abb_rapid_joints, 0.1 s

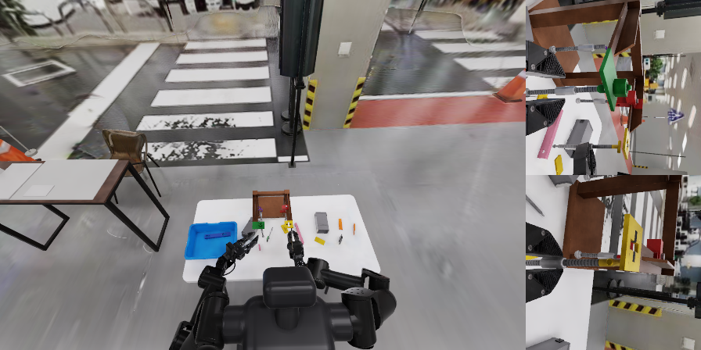R joints -29 -44 77 -112 -50 -3 -63, 478 -103 171, 95 5 -32, 8 -99 7, 13. L joints 13 29 -9 -107 20 -1 -29, 457 116 204, 70 -70 -13, -71 -70 0, 23. Camera -84 47 1376, 65 1 -76, -2 -100 -3
T_ROB_R: MoveAbsJ [-29.3,-44.2,77.4,-111.5,-49.5,-2.8,-62.8], vmax, fine, tool0;
T_ROB_R: g_MoveTo 13.1;
T_ROB_L: MoveAbsJ [13.0,28.6,-8.9,-106.5,20.5,-0.8,-29.3], vmax, fine, tool0;
T_ROB_L: g_MoveTo 23.4;

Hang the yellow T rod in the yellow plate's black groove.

T_ROB_R: MoveAbsJ [-28.3,-41.2,77.1,-109.3,-47.8,-5.2,-64.5], vmax, fine, tool0;
T_ROB_R: g_MoveTo 0.0;
T_ROB_L: g_MoveTo 24.2;
